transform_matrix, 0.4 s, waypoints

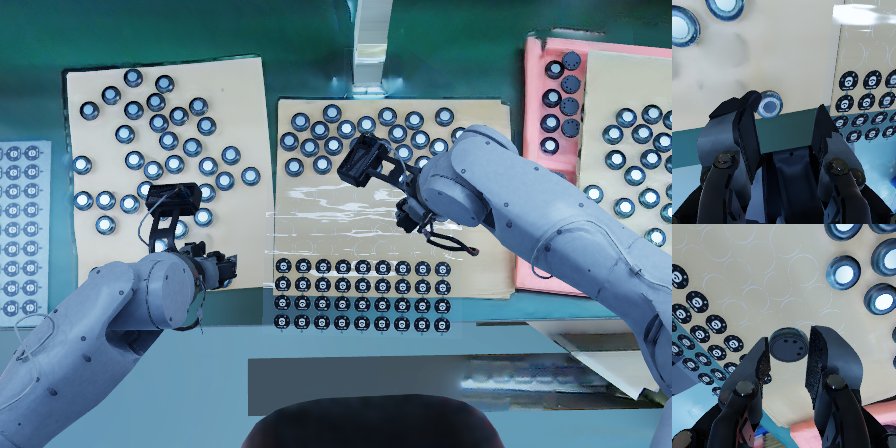R 462 -93 78, 7 23 -97, 84 -54 -7, 27. L 384 175 75, 30 -24 -92, 1 -97 25, 34. Camera 192 12 1292, 20 0 -98, -1 -100 0
right matrix: 0.545 0.836 0.069 0.462 0.807 -0.545 0.227 -0.093 0.227 -0.068 -0.971 0.078; gripper: 0.027
left matrix: 0.954 0.010 0.299 0.384 0.085 -0.967 -0.240 0.175 0.287 0.254 -0.924 0.075; gripper: 0.034

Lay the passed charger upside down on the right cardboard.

right matrix: 0.561 0.827 0.038 0.466 0.818 -0.560 0.128 -0.092 0.127 -0.040 -0.991 0.066; gripper: 0.014
left matrix: 0.949 0.008 0.314 0.378 0.051 -0.990 -0.130 0.178 0.310 0.139 -0.940 0.061
